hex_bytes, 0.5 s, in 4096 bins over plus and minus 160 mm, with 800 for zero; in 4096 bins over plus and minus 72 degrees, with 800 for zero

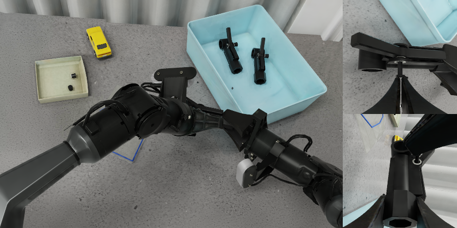R 186 585 333, -69 23 69, -18 -97 14, 30. L 107 573 320, 53 78 34, 85 -46 -26, 0. Camera 714, 9 86 51, 99 -11 0

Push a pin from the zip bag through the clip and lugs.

7F07F87FD8027EE806FFF8487FA829800800800FFF
